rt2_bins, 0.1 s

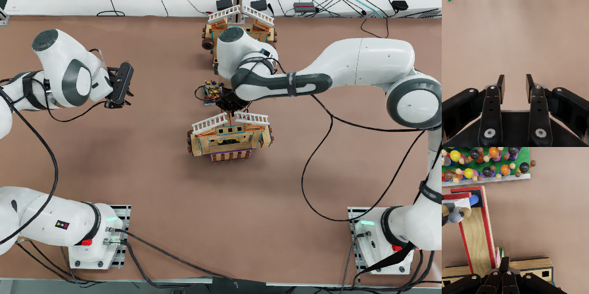R 413 22 109, -18 -4 -98, 5 -100 4, 0. L 418 399 209, 10 -21 -97, -96 25 -16, 31. Camera -49 58 1044, 33 1 -95, 1 -100 -1

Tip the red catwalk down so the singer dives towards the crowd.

0 128 128 128 128 128 128 255 128 128 128 128 128 128 165
